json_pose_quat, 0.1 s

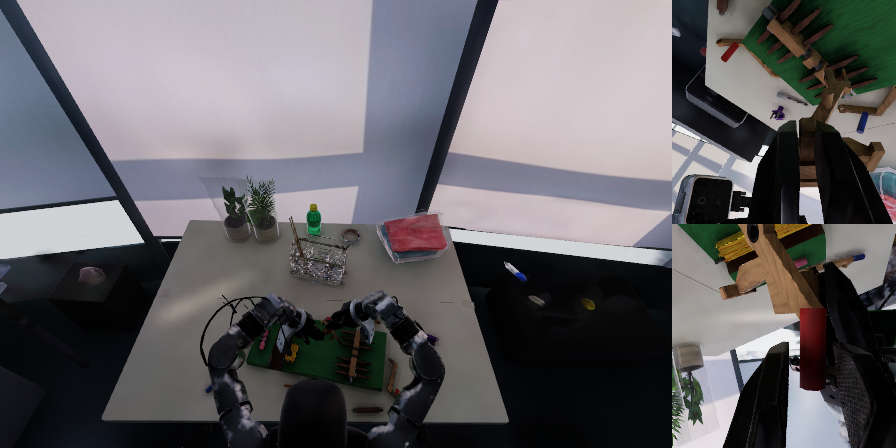R 310 -19 234, 1 73 -68, -90 31 32, 24. L 290 10 184, -8 -63 -77, 80 43 -43, 9. Camera -104 -17 1073, 69 -1 -73, 2 -100 3
{"right": {"position": [0.310, -0.019, 0.234], "rotation": [0.216, -0.482, 0.780, 0.337], "gripper": 0.024}, "left": {"position": [0.290, 0.010, 0.184], "rotation": [0.118, 0.433, 0.836, -0.316], "gripper": 0.009}}

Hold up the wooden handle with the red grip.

{"right": {"position": [0.310, -0.017, 0.230], "rotation": [0.213, -0.481, 0.780, 0.339], "gripper": 0.022}, "left": {"gripper": 0.000}}
